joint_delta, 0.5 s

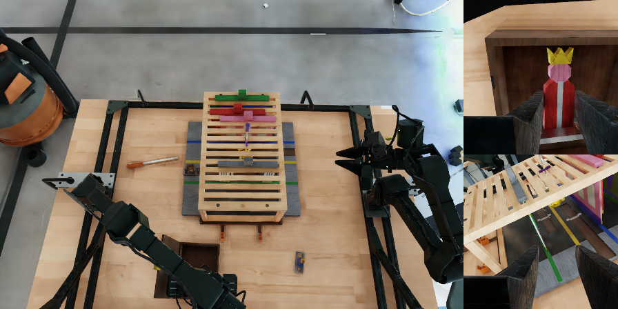R joints -75 19 29 -56 -57 -21, 72 -291 214, 18 91 -37, 90 -30 -31, 30. L joints -34 144 128 -85 1 54, -260 103 54, 10 15 -98, 0 99 15, 23. Camera -297 12 1047, 41 1 -91, 2 -100 0

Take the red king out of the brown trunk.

L500492519481500500494
